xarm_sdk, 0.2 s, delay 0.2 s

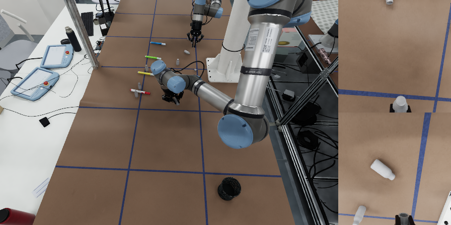R 235 -158 100, 9 52 -85, -100 4 -8, 15. L 361 386 88, -33 -6 -94, -93 -15 34, 20. Camera 383 1114 1006, 2 -57 -82, -100 -3 0
right.set_servo_cartesian([235.4, -158.2, 100.4, -174.3, 31.8, -89.5])
right.set_gripper_position(146)
left.set_servo_cartesian([361.2, 385.6, 87.5, 160.3, -0.4, -80.5])
left.set_gripper_position(190)

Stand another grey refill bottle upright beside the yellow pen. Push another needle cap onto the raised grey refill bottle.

right.set_servo_cartesian([242.1, -151.2, 115.2, -171.2, 42.7, -87.5])
right.set_gripper_position(1)
left.set_servo_cartesian([360.6, 370.6, 98.7, 158.6, -16.0, -82.5])
left.set_gripper_position(0)
